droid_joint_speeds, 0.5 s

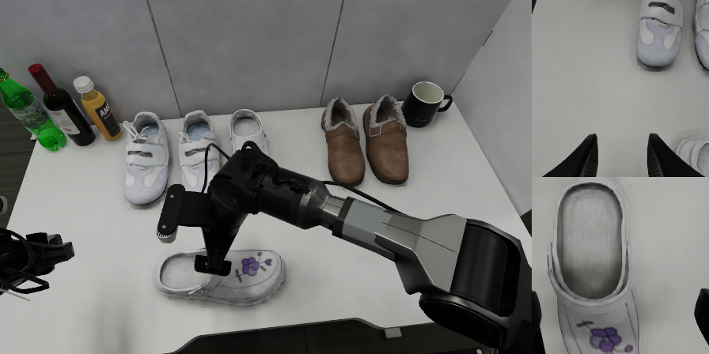R joints 58 122 -106 7 65 -28, 251 118 167, 5 31 -95, 99 -15 0, 101. L joints 24 48 -41 -15 51 22, 228 355 251, 61 6 -79, 11 -99 1, 32. Camera 26 43 712, 53 -5 -84, -9 -100 0

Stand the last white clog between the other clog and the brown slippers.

[0.05, -0.01, 0.03, 0.02, -0.01, -0.03, 0.00, 0.00, 0.00, 0.00, 0.00, 0.00, 0.00, 0.69]
